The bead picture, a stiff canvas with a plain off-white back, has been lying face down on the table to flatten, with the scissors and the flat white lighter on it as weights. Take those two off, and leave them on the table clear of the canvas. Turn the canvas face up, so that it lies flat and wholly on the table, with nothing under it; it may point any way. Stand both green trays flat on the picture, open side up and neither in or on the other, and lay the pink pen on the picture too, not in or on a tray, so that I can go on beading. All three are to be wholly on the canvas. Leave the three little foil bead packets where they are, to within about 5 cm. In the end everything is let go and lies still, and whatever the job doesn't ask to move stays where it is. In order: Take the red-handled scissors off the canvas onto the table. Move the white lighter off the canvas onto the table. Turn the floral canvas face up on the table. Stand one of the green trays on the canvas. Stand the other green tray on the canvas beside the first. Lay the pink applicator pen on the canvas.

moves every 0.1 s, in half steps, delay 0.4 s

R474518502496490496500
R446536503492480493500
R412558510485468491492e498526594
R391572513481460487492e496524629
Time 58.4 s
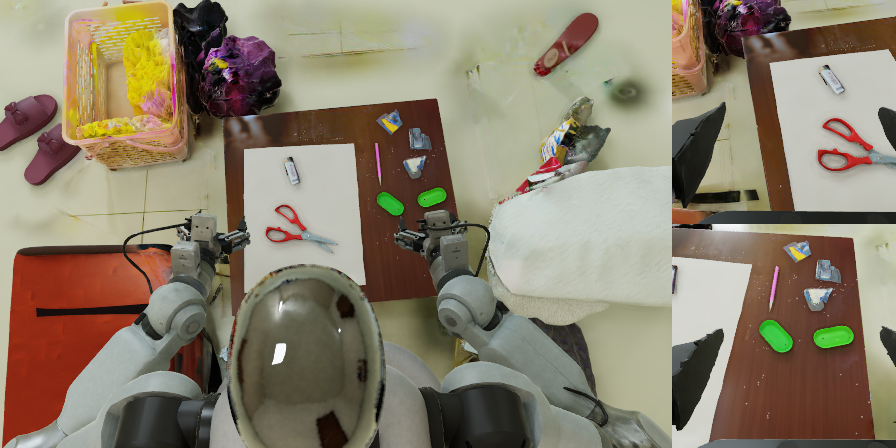C572 R547789351488562578599499516092e618745232 L438788354506558581600501492093e376745220

R385578515481456483487
R381580514481456485491
R385582515481454483489
R389582517481454483493e455444703
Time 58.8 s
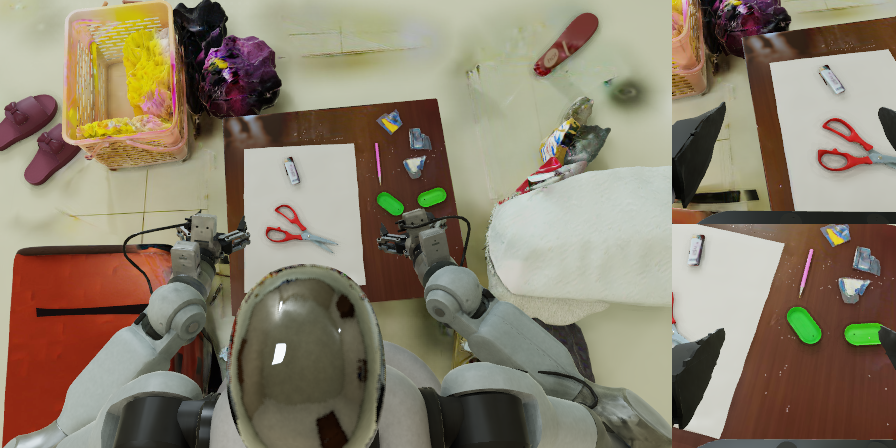C572 R534797352479569569594496533089e617747243 L438788354506558581600501492093e376745220

R391580519483456481489
R393582521483456481492
R393582519483456483490
R403578526485460483493
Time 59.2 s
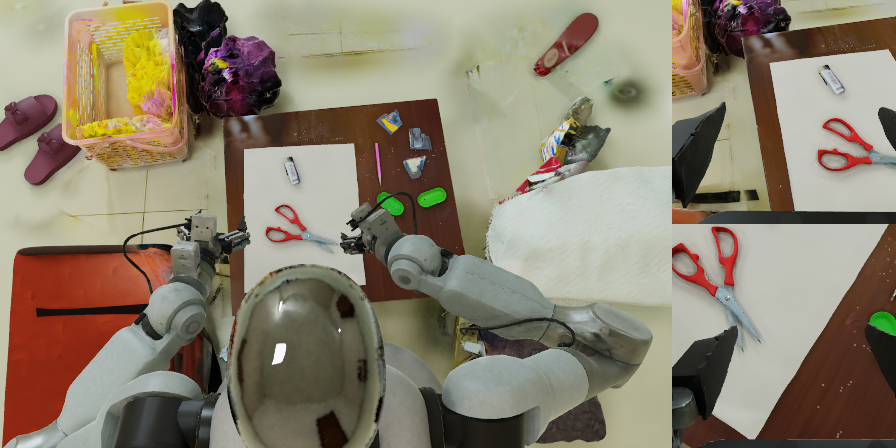C572 R505815354465582546576496565075e610743283 L438788354506558581600501492093e376745220

R439568522491474487494e395460589
R473556522497488490500e429472553
R501536512500496494500
R502512506
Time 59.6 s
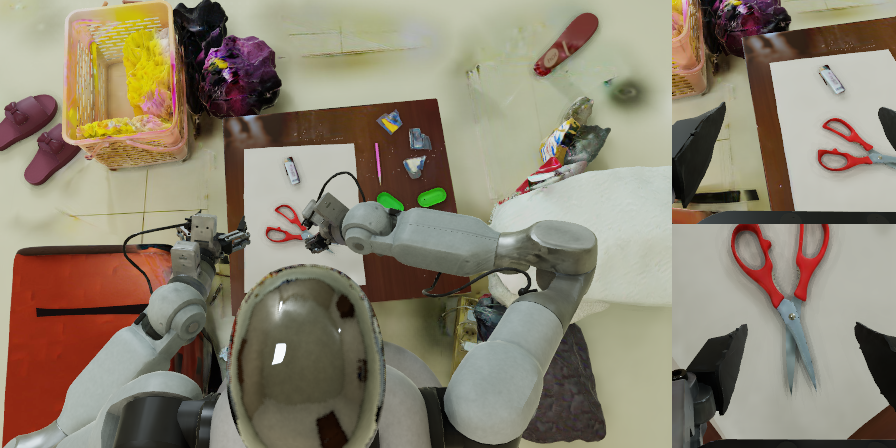C572 R484829355462589525554500584065e595734311 L438788354506558581600501492093e376745220

R502500506
R500498504
hold
hold
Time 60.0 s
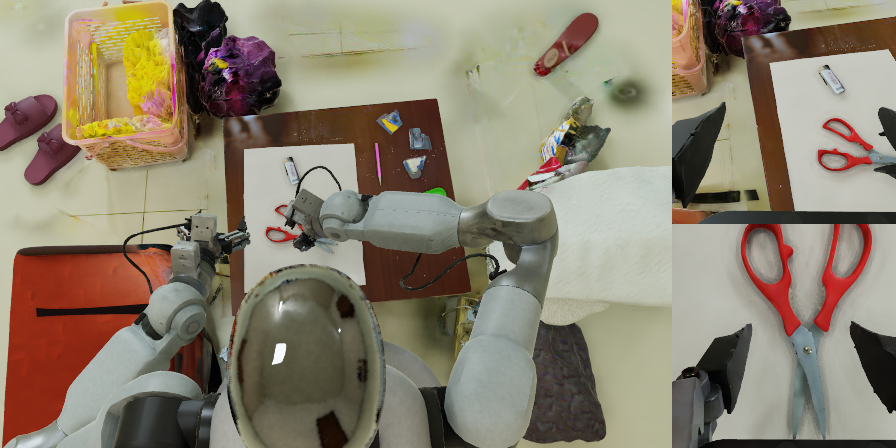C572 R478838358465592519546499589061e581730322 L438788354506558581600501492093e376745220

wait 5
R500506502
R500512502
R500514500500498500500e483476517
R498516498e479468523
R502514504500496498500
R502514504
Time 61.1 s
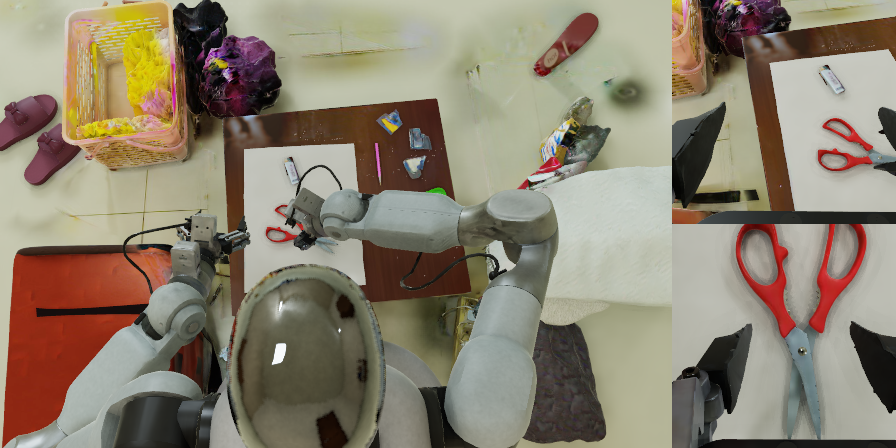C572 R478838359465592520546499589061e580728323 L438788354506558581600501492093e376745220

R502514504500498500500e481478515
R500514502e477472519
R504514504500496498500
R502514502
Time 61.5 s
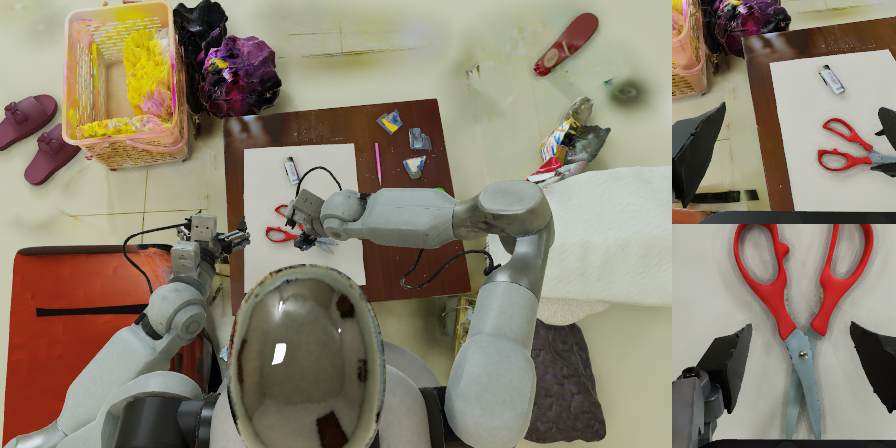C572 R478841359465592518545499589061e578725325 L438788354506558581600501492093e376745220

R500512502
R500514498e485490509
R500516494e483490509
R502514500
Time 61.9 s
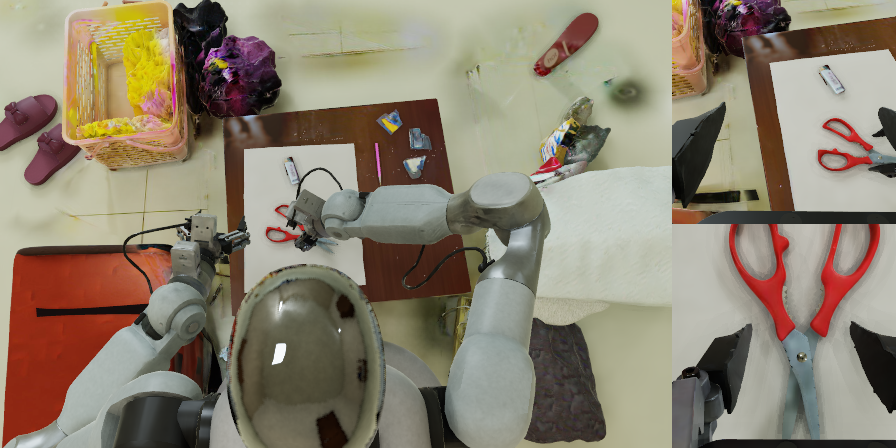C572 R478843360464592518543500590061e574722327 L438788354506558581600501492093e376745220

R500512502
R500514498
R500518494
R500518496e486500503
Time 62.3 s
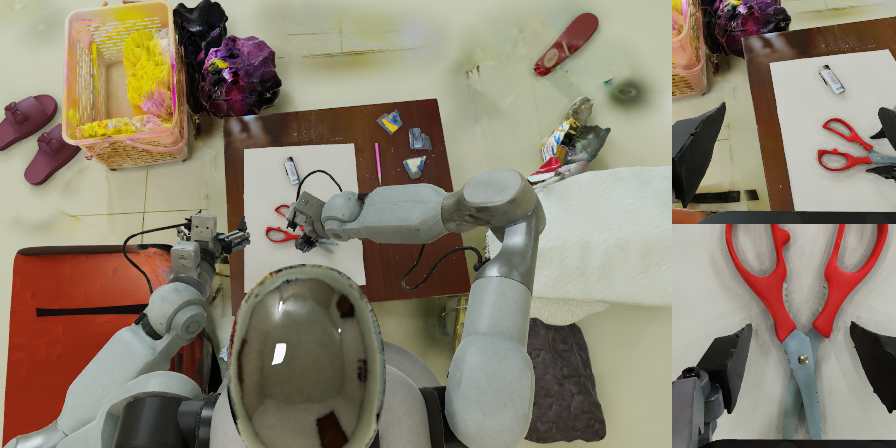C572 R478846360464592518543499590061e572721328 L438788354506558581600501492093e376745220

R500516496e486498505
R500500500
R500500500500500500500
hold
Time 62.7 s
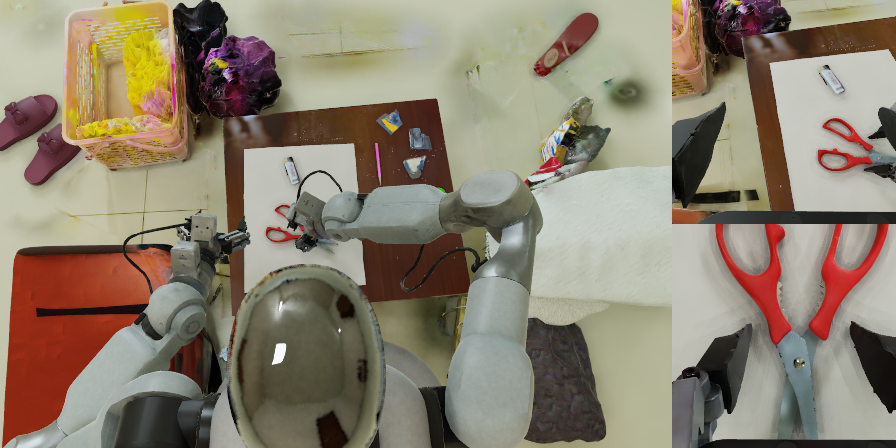C572 R478847360464592518543499590061e571722329 L438788354506558581600501492093e376745220

R502504496
R502504496
R502504494
R500502496
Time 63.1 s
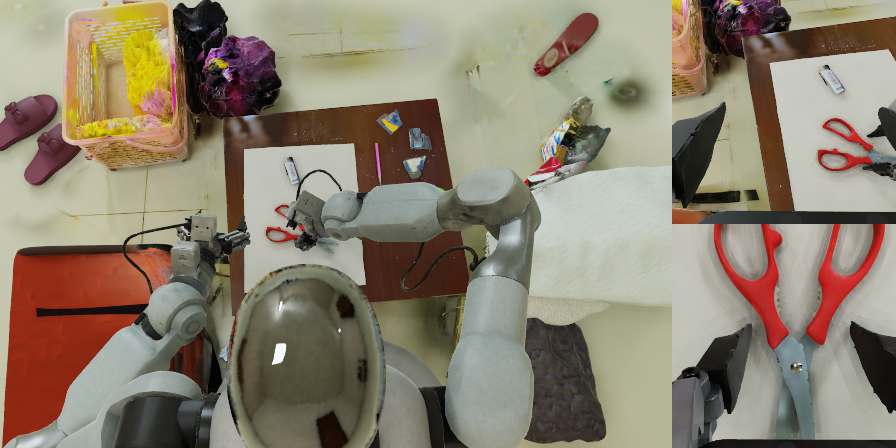C572 R478847361464591518543499590061e570720329 L438788354506558581600501492093e376745220

hold
hold
R501498492
R503496488498500498500
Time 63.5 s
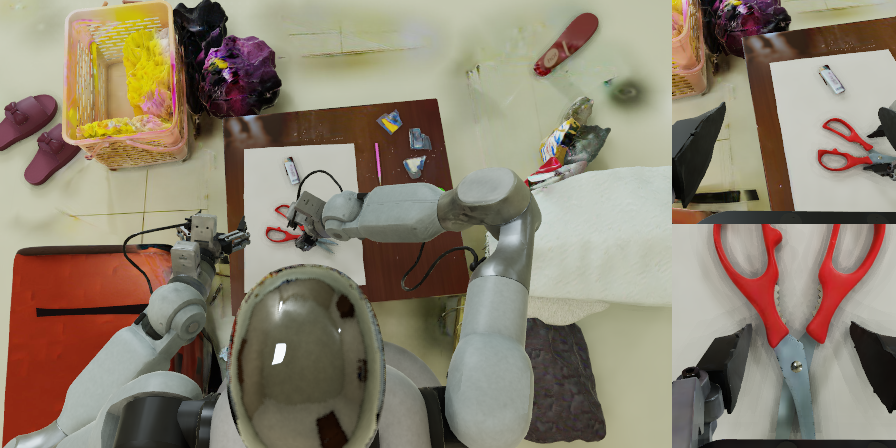C572 R478848361464591518543499590061e570720329 L438788354506558581600501492093e376745220

R501496490498500498460
R500496498500500500460
R498498498500500500460
R500500498500500500467
R500500500500500500469
R498500500500500500469
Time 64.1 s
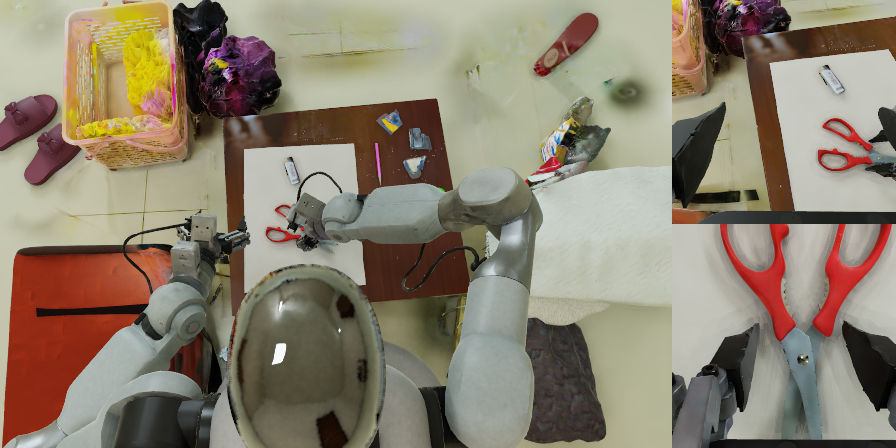C572 R478847359465592518543499590043e570720329 L438788354506558581600501492093e376745220

R498498500500500500469
hold
hold
hold
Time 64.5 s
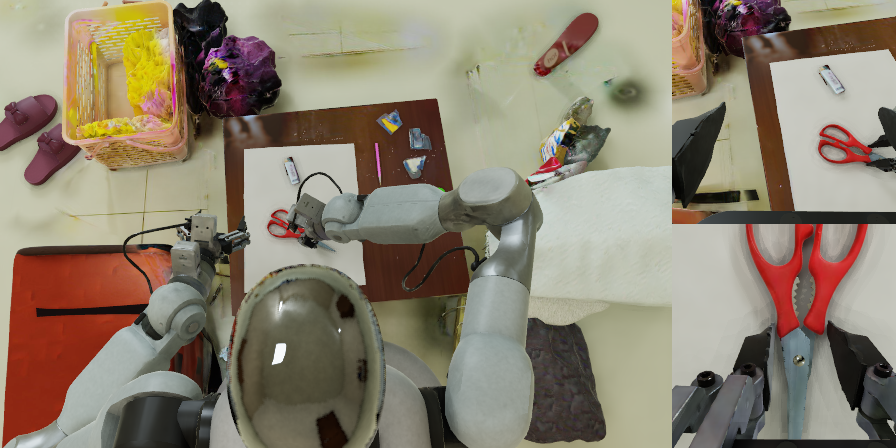C572 R478847359465592518543499590032e571720329 L438788354506558581600501492093e376745220

hold
R500472500
R502444500500502500490
R530438500500524502490
R556452492500544502490
R577480475498552500490e570506470
R570492468498552502490e562516466
R576498471500554502490
R578500473498556502490
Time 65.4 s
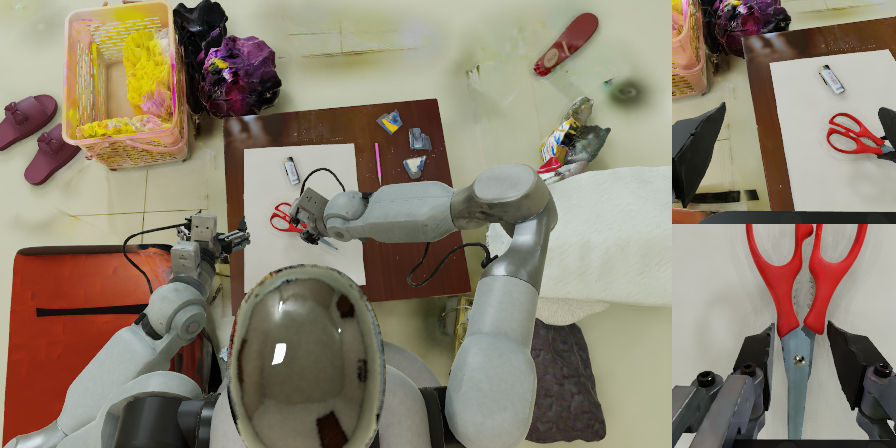C572 R483838360467592522554498584032e577717328 L438788354506558581600501492093e376745220

R576500473498556502490
R575498477500556502490
R577500475498556502490
R579502477498556502490e541536451
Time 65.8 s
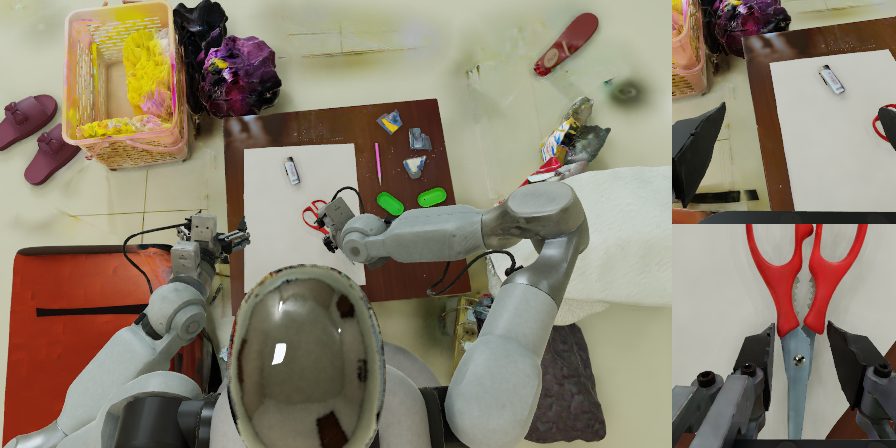C572 R500837354479592534582498557032e590720321 L438788354506558581600501492093e376745220

R579500481500556500490e537536450
R579502477498556502490
R577500479500556502490
R583500481500558500490
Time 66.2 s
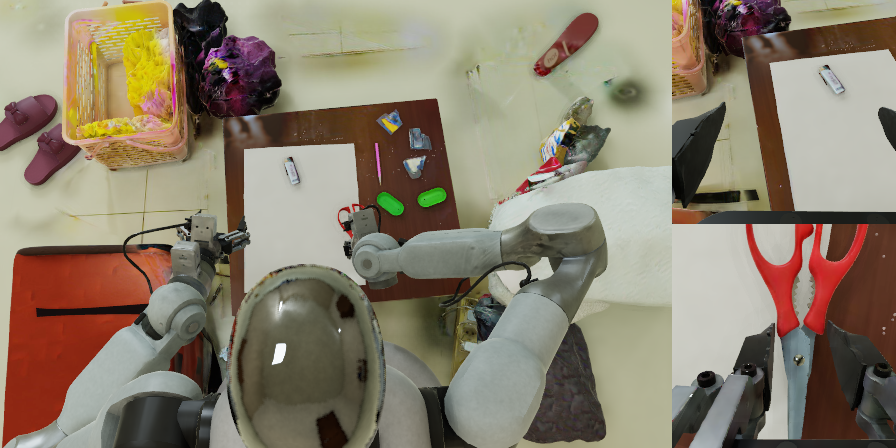C572 R518837349495592540599499514032e599726312 L438788354506558581600501492093e376745220

R579508479500556500490
R579514481500554500490
R553538487500536500490
R530558496500518500490
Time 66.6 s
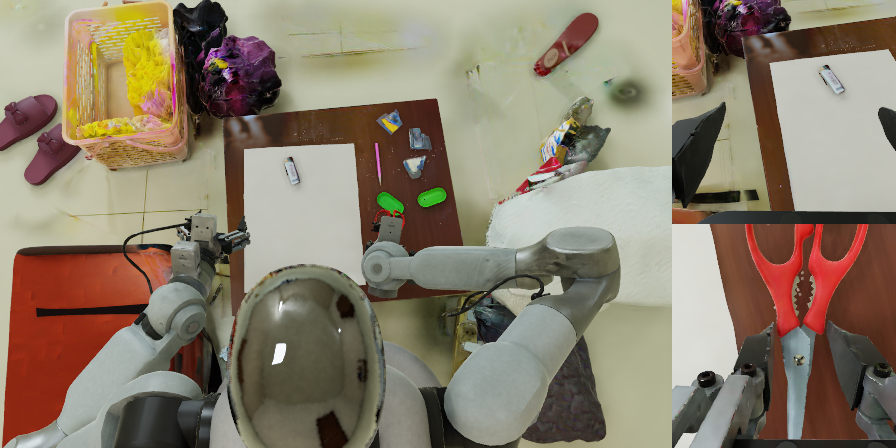C572 R532837345510592539598499478032e604730305 L438788354506558581600501492093e376745220

R510550499500506500490
R506532502
R502514502500502500518
R504506500500502500518
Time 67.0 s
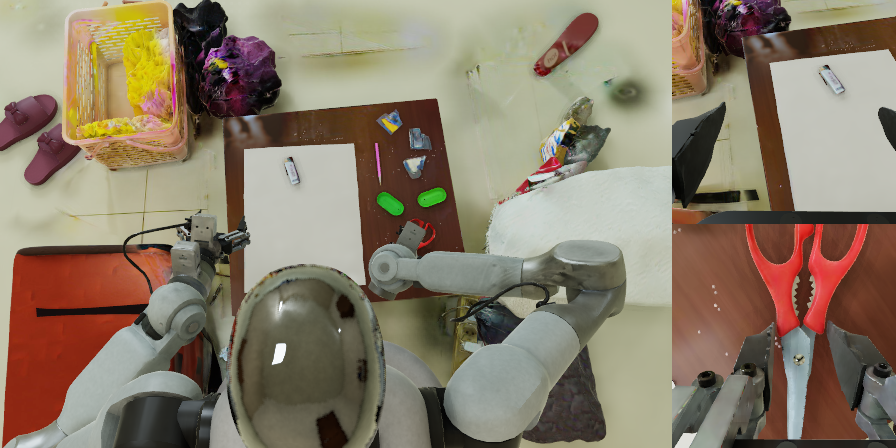C572 R543843341521592534586500449032e607734300 L438788354506558581600501492093e376745220

R502502500500500500516
R502502500500500500507
hold
hold
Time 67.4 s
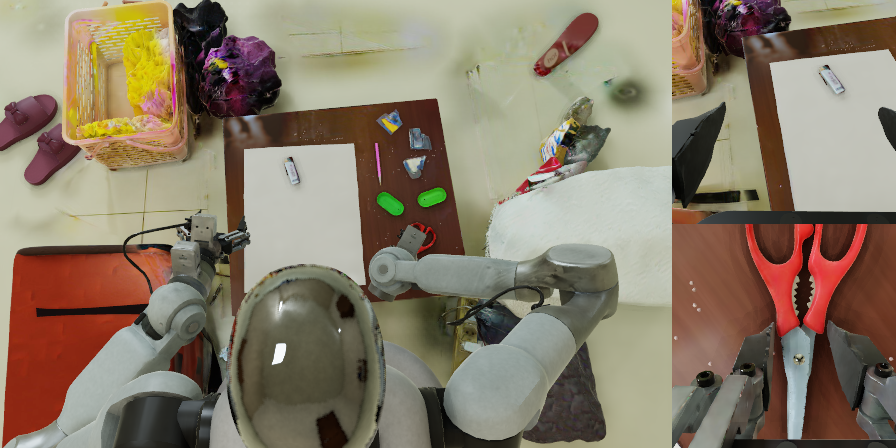C572 R544847341521592534585499448038e605736300 L438788354506558581600501492093e376745220

hold
hold
hold
hold
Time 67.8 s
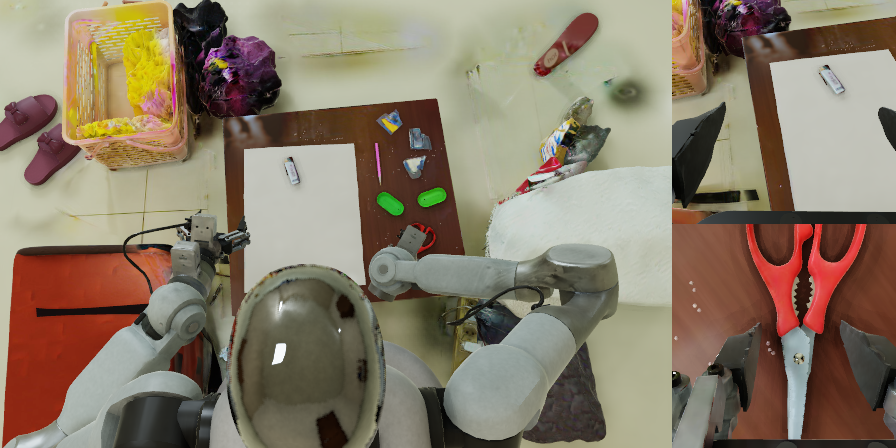C572 R544847341521592534585499448049e606735300 L438788354506558581600501492093e377747221

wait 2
R500470500 L511518519496496500500
R500440500 L522538537492490499500
R518400507508484499500 L538566564488484497488e554588595
R541378509516468499500 L547584581484482497488e570590622
R568380504522456499500 L552592591484482499483
R574390501524450498500 L554594591482480499489
R582400497522452497500 L552596589480478499486e594550622
R578402499522452497500 L552596589482478499490e580524627
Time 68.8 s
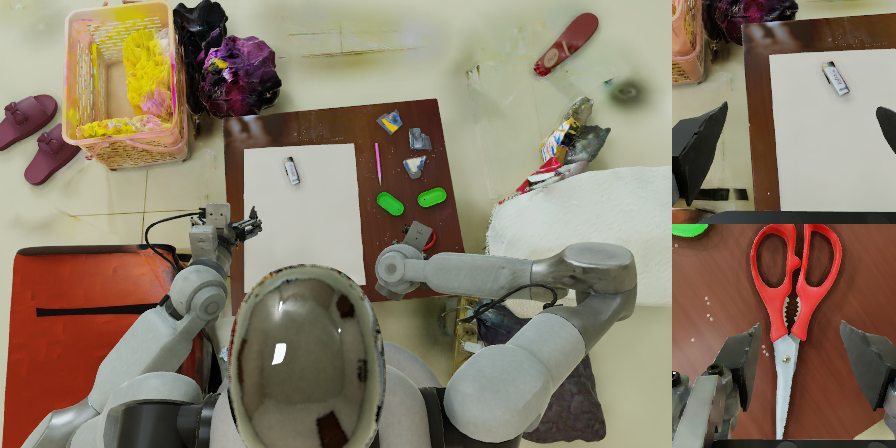C572 R548834342520590538589500454049e612728296 L442797363500563577600499501087e386759232

R562426498518466497500 L546596591482480501486
R548450497512478497500 L548600587480480499490
R516474499506488500500 L541596584482478499487e585488615
R510488501 L539594580482480499491e576470617
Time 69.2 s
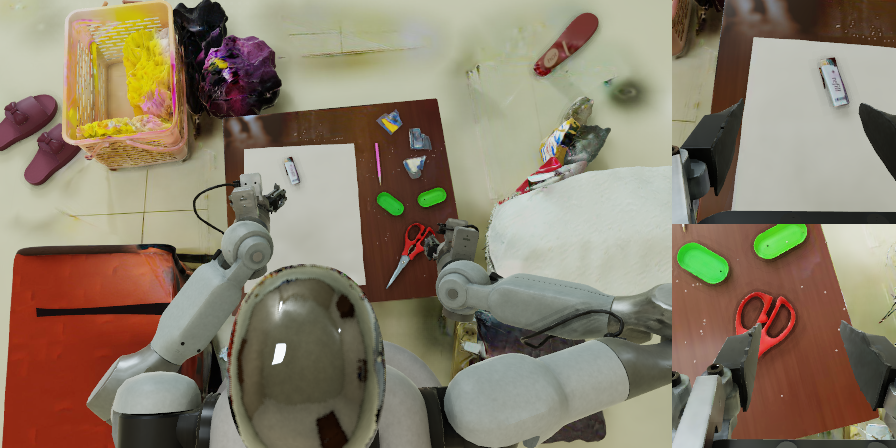C572 R564813344503582557599503489049e631707273 L453815381490572568599498515070e406773256

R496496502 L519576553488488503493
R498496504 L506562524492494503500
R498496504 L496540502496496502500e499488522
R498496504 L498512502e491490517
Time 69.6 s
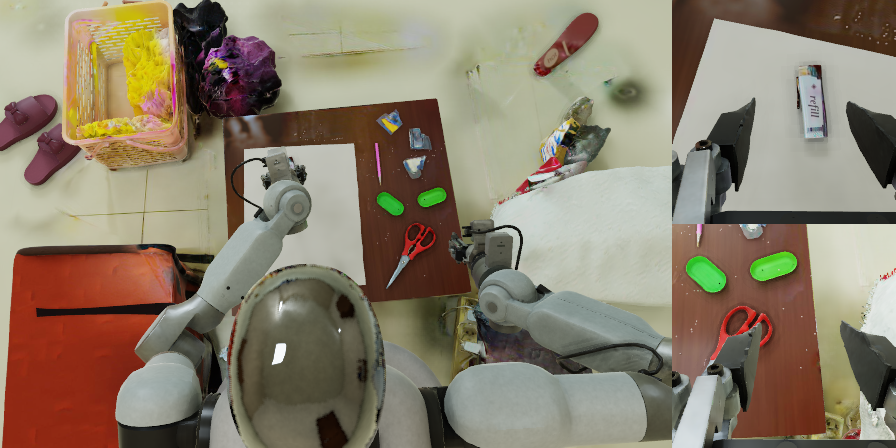C572 R572805344496578563600502503049e635696254 L464833398483580558596499529056e423774278

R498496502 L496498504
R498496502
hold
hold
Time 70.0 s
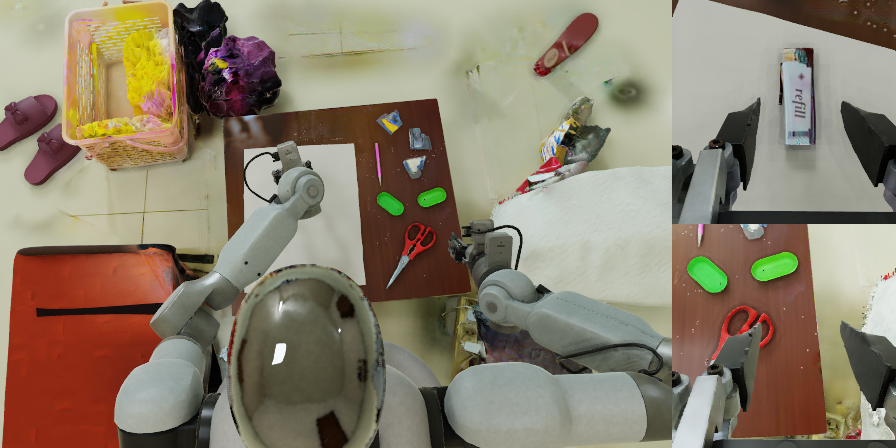C572 R572805344496578563600502503049e635696254 L466843403480582553594501534051e429771287

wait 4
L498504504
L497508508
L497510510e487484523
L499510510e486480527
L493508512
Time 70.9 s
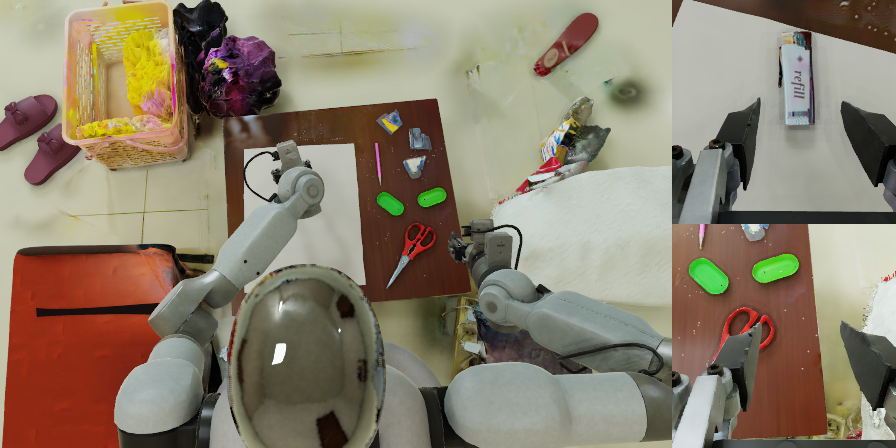C572 R572804344496578563600502504049e635696254 L466843403480582553594501534051e428770288

L495510510
L497510510
L499508512500498500500e497484522
L499508512e496482524
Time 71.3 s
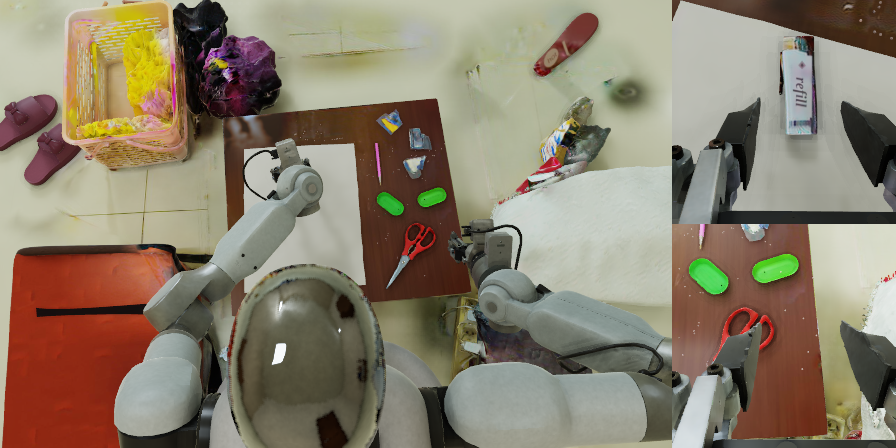C572 R572804344496578563600502504049e635696254 L465844405480582553594501534051e426767292

L493506514
L493510512
L499506508
L502506504
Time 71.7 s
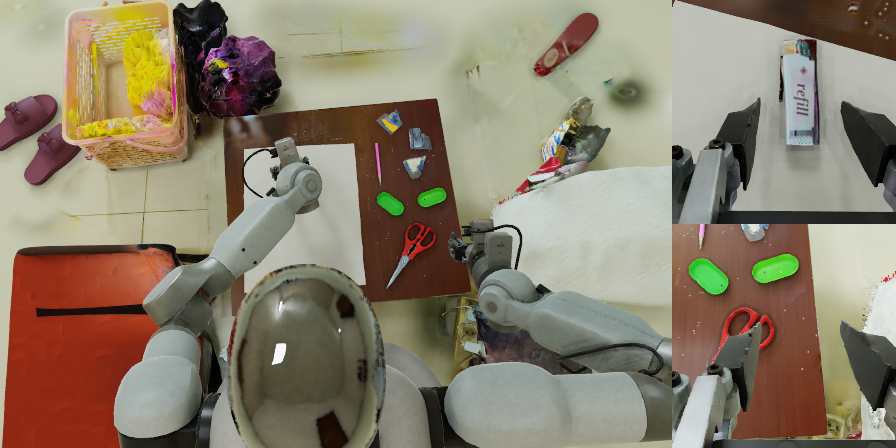C572 R572804344496578563600502504049e635696254 L464846408479582553594501535051e426765294

L504510502e499490512
L504512502e497490514
L500512502
L498514500
